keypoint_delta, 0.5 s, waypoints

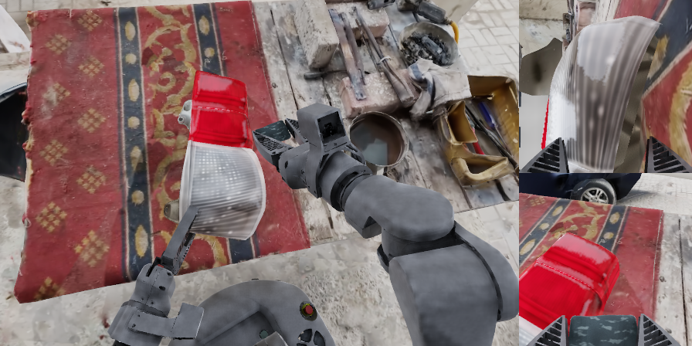R 75 523 289, -34 64 69, 90 0 44, 61. L -81 646 136, 33 22 92, -7 98 -20, 73. Base. Camera 715, 9 93 36, 100 -9 0

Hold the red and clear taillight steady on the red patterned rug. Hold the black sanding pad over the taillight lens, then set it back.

R559523480517501514511501497 L500500500500494501499506498 B500500500
